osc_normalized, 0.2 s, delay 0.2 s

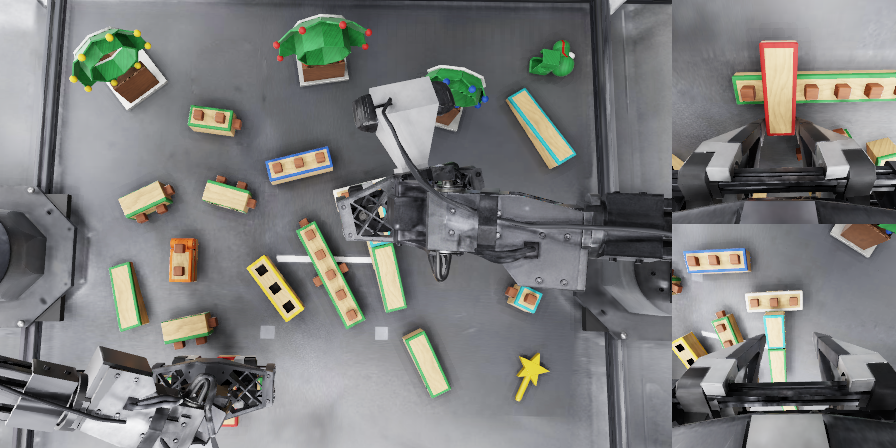R 82 -89 142, 22 6 -97, 26 -97 0, 51. L -153 133 35, 3 1 -100, -1 100 1, 31. Camera -7 -11 712, 9 -1 -100, 2 -100 1

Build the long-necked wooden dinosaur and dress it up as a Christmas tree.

[-0.085, -0.133, -0.029, -0.023, 0.030, 0.146, -0.97, 0.001, 0.003, 0.000, 0.000, 0.000, 0.000, -0.83]
